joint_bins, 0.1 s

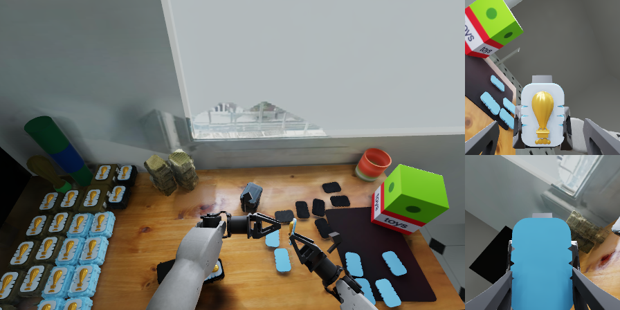R joints 19 -17 9 88 -66 -12 54, 430 -124 192, 66 70 29, 51 -14 -85, 49. L joints 6 9 -22 -71 32 38 75, 466 -76 204, -6 -99 14, -52 15 84, 74. Torso joints -100. Base. Camera 161 59 901, 65 0 -76, 0 -100 -1

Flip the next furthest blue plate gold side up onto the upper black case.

128 128 128 128 128 128 128 25 128 127 128 128 128 128 128 214 128 128 128 128
